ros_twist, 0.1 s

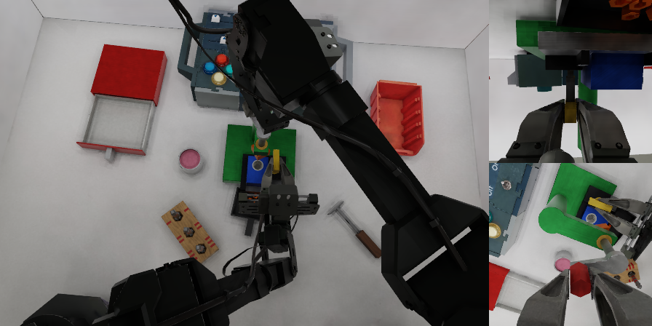R 404 16 271, 0 0 -100, -91 -42 0, 17. L 368 -42 88, 97 6 -24, -7 100 -1, 12. Camera 154 16 774, 29 1 -96, 9 -100 1

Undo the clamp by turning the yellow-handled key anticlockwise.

right_twist: {linear: {x: 0.000, y: 0.000, z: 0.000}, angular: {x: 0.00, y: 0.00, z: 0.00}}
right_gripper: {position: 0.000}
left_twist: {linear: {x: -0.008, y: -0.005, z: -0.009}, angular: {x: 0.01, y: 0.01, z: 0.02}}
left_gripper: {position: 0.052}
